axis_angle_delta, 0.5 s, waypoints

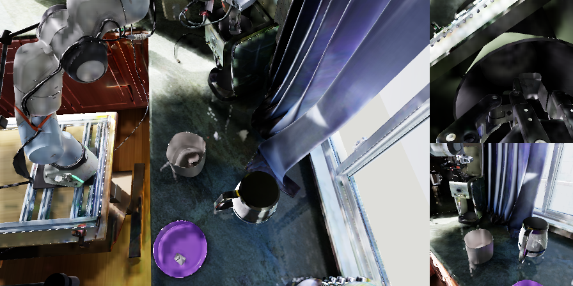R 663 355 289, 16 10 -98, 21 97 13, 25. Camera 520 -470 1023, 3 44 -89, 100 -7 0

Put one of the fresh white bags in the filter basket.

position: 0.0 -0.6 -0.5; rotation: -0.72 -0.04 -0.69 2.4; gripper: 0.0
